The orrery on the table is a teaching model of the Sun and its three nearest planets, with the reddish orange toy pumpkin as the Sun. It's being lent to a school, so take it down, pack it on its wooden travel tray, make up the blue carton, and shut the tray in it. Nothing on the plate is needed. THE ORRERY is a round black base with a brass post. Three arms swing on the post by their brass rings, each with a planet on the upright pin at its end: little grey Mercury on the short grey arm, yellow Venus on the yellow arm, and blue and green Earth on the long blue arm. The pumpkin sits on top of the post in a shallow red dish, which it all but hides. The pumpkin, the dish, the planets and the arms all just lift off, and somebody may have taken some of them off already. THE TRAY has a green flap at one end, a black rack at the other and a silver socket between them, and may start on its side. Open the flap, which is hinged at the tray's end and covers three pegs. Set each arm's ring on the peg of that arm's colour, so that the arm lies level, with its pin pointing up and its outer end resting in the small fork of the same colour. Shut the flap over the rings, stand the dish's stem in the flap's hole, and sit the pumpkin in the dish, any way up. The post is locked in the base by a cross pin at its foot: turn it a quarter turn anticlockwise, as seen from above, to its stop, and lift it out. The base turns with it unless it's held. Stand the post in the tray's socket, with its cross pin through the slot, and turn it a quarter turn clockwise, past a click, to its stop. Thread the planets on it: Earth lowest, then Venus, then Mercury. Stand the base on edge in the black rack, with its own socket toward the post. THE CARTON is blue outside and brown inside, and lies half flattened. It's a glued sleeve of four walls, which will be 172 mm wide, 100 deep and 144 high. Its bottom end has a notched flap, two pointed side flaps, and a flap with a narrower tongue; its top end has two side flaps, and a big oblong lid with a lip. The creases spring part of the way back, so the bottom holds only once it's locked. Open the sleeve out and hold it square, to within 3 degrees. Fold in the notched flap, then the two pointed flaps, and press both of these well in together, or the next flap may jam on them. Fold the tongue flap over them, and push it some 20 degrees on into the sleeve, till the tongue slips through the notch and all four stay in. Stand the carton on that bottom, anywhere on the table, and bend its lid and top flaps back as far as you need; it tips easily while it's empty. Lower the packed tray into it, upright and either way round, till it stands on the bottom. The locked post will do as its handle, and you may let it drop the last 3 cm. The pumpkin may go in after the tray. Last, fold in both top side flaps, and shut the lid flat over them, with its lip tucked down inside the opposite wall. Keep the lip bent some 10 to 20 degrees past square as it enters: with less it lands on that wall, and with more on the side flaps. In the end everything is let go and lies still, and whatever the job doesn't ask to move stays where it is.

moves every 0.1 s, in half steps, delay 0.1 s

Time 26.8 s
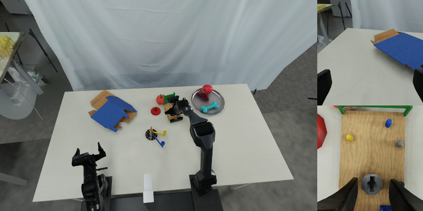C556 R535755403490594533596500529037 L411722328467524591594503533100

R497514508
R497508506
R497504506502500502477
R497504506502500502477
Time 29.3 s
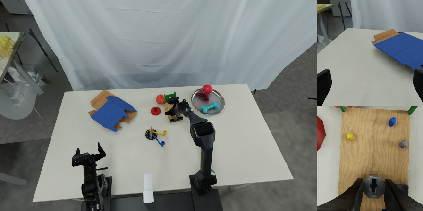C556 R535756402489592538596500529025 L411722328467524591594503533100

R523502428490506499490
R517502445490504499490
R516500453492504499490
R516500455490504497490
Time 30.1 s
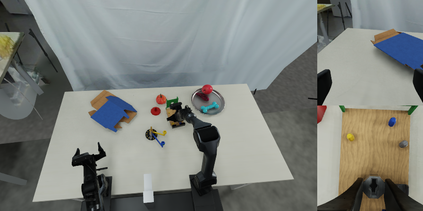C556 R538756392489592537596501526025 L411722328467524591594503533100

R516502457490504499490
R513500463490504499490
R513500469490504499490
R511500473490504499490
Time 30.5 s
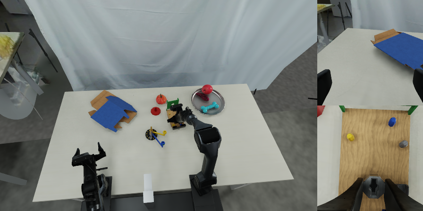C556 R539756389489592537597501526025 L411722328467524591594503533100

R510500475492504499514
R510500475492504499513
R510498477492504499510
R507488493
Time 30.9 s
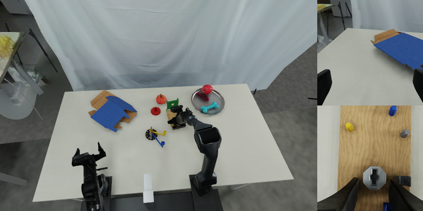C556 R540759385491594532597501525037 L411722328467524591594503533100

R504484504
R501488506
R501492506
R500496504
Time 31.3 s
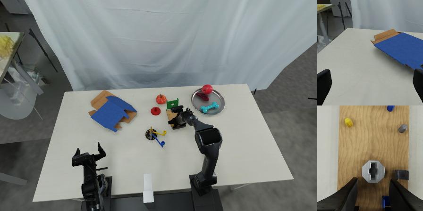C556 R540757385491594532597501524037 L411722328467524591594503533100

R500496504
R500498504
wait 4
R501472490
R504446478
R504414474
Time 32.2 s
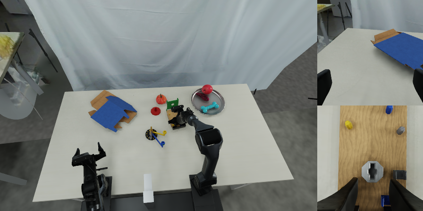C556 R541753385490594534597501524037 L411722328467524591594503533100

R507398472
R494388475
R484384478498502498500
R445416465502510500500
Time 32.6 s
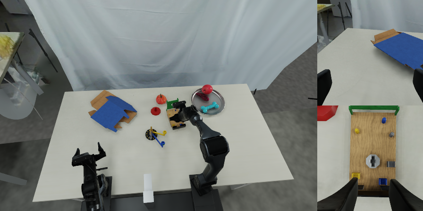C556 R541734382490593534597502523037 L411722328467524591594503533100

R414450448504514498500
R393482440506518499500
R389498438508520499500
R389506438508522499500
